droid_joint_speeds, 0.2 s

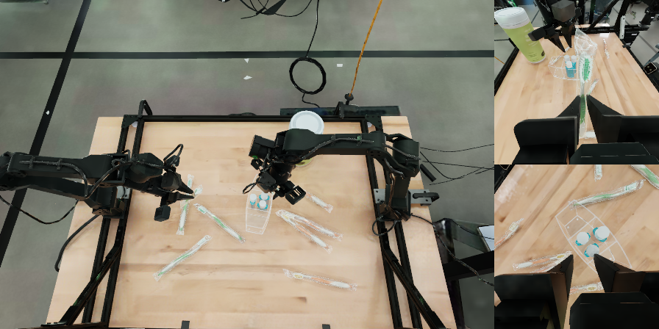R joints -11 109 87 -57 -19 -51, 28 -64 126, -29 21 -93, 74 67 -7, 29. L joints 3 51 38 -27 3 4, -5 172 191, -4 -76 -65, -100 6 -1, 8. Camera -294 -10 1035, 42 2 -91, 2 -100 -2

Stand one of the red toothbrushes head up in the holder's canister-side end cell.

[0.34, -0.26, -0.43, 0.01, 0.36, 1.87, 0.65, 0.00, 0.00, 0.00, 0.00, 0.00, 0.00, 1.00]
